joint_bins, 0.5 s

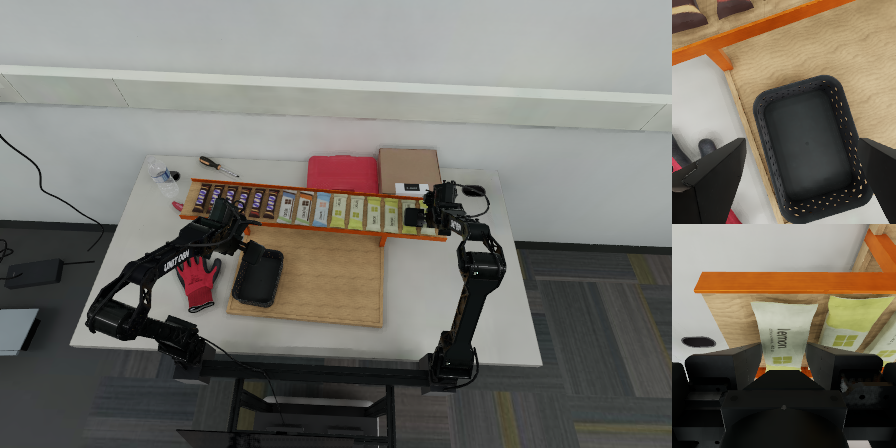R joints 0 120 70 -8 0 1, 478 -333 187, 52 1 -85, 1 100 1, 44. L joints -15 83 44 -27 2 6, 301 246 252, 39 -16 -91, -37 -93 0, 64. Camera -164 -39 1213, 51 1 -86, 7 -100 3

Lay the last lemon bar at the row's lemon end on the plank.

128 130 126 132 127 128 179 128 128 128 128 128 128 209
